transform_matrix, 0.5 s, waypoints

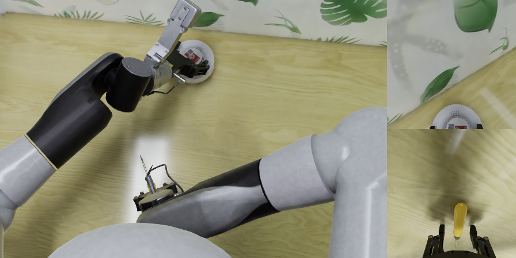R 285 60 26, 30 16 -94, -45 89 1, 43. L 587 18 53, 59 -37 -72, -52 -85 0, 68. Camera 115 -36 1105, 28 3 -96, 10 -100 0
right matrix: -0.840 -0.453 0.300 0.285 -0.422 0.892 0.164 0.060 -0.342 0.011 -0.940 0.026; gripper: 0.043
left matrix: 0.612 -0.523 0.594 0.587 -0.372 -0.852 -0.367 0.018 0.698 0.004 -0.716 0.053; gripper: 0.068

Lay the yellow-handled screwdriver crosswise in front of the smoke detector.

right matrix: -0.843 -0.450 0.295 0.283 -0.419 0.893 0.165 0.062 -0.337 0.015 -0.941 0.017; gripper: 0.037
left matrix: 0.634 -0.449 0.629 0.574 -0.316 -0.893 -0.320 0.035 0.706 0.004 -0.708 0.095; gripper: 0.069
